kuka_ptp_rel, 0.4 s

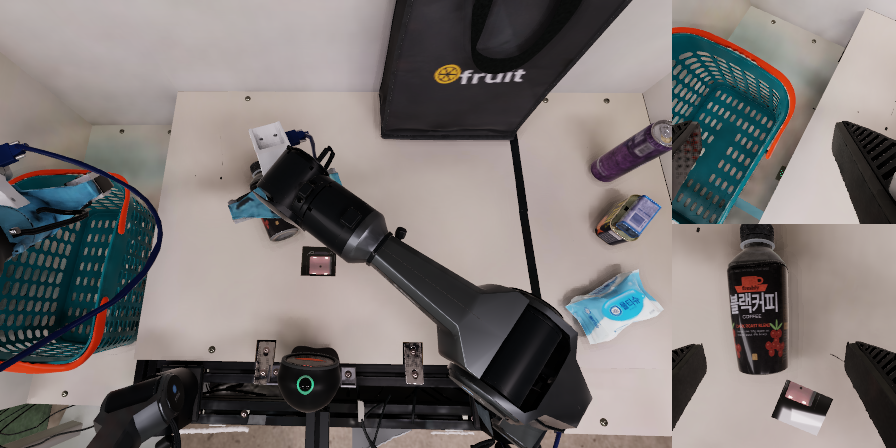R joints 51 117 -108 -6 67 34, 323 87 288, 29 20 -94, 37 -93 -9, 94. L joints 17 66 -57 8 48 -12, 296 411 354, 55 28 -79, 46 -89 0, 89. Camera 118 -10 844, 28 2 -96, 1 -100 -1

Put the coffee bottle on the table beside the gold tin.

R: PTP_REL {A1 0.64, A2 3.40, A3 0.89, A4 -0.68, A5 -3.71, A6 0.68}
L: GRIP(89.3)
